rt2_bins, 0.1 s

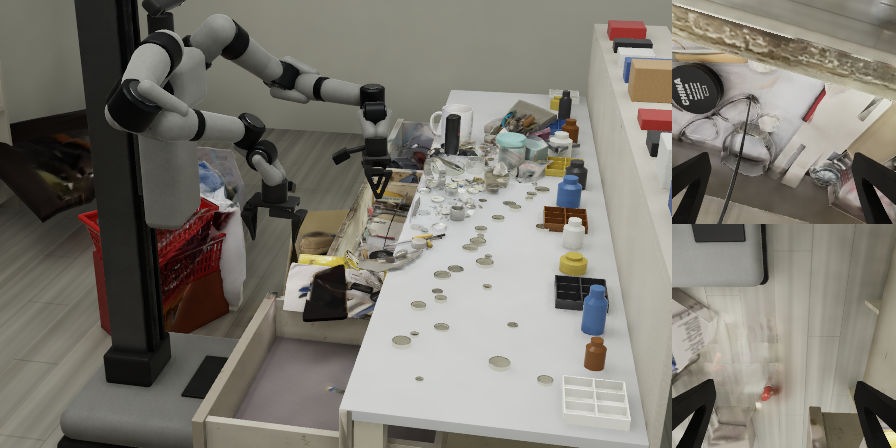R 294 -188 -37, -4 -1 -100, 100 -1 -4, 89. L 471 139 -32, 6 -11 -99, -24 96 -12, 89. Camera 802 -1968 775, -19 90 -39, 98 20 0

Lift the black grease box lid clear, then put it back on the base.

0 128 128 128 128 128 128 3 134 114 123 131 130 127 2
